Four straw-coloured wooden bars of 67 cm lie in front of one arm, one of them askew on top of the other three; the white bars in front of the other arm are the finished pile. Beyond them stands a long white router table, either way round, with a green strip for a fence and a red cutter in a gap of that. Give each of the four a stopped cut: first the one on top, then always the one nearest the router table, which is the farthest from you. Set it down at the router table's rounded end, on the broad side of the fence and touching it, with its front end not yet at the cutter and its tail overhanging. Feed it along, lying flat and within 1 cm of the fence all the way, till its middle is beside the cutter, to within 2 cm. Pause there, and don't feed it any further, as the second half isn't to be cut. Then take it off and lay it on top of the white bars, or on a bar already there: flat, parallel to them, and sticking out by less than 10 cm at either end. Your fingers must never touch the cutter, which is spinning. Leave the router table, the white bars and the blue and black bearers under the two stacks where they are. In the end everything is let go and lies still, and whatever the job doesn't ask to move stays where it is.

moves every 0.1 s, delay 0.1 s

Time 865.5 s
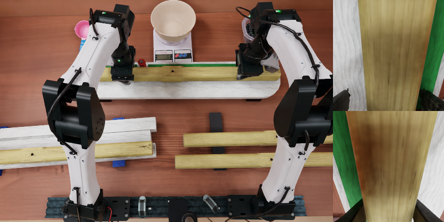C571 R552675339487599497501498400043 L461676338499600496501504600068

R433508506500503510490
R432509505500503510490
R432509505500503510490
R433511505499503510490
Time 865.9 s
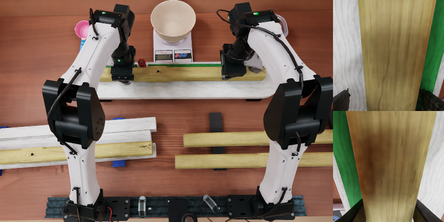C571 R539676339487599499501500400043 L461676338499600496501504600068

R447510505498503510490
R450512505498503510490
R453511505498503510490
R453513505498503509490
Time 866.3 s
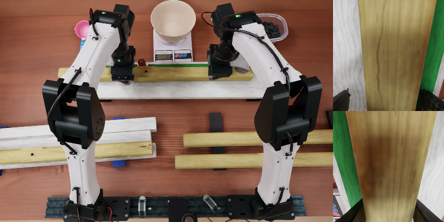C571 R531676339487599500501501400043 L461676338499600496501504600068

R452511505497503510490
R455511505497503510490
R458510505498503509490
R462510505498503509490
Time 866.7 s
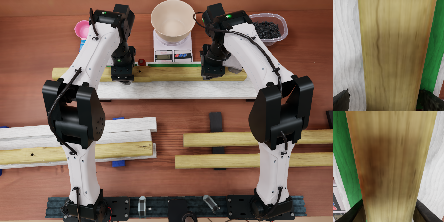C571 R526676339487599500501500400043 L461676338499600496501504600068

R463512505498503509490
R464513505498503509490
R464515505498503509490
R463516505497503509490
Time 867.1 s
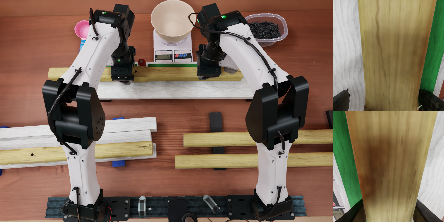C571 R523676339487599500501501400043 L461676338499600496501504600068

R464518505497503509490
R466518505497503509490
R467517505498503509490
R467515505498503509490
